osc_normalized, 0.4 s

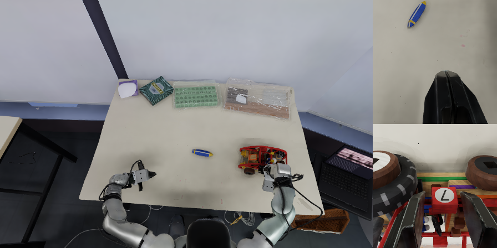R 338 -306 68, 24 -2 -97, 16 99 1, 36. L 291 223 111, 32 -78 -54, -95 -24 -22, 0. Camera 71 60 1021, 48 2 -88, 4 -100 0

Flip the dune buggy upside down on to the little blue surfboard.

[-0.034, 0.290, 0.255, 0.241, -0.022, 0.050, 0.09, 0.000, 0.000, 0.000, 0.000, 0.000, 0.000, 1.00]
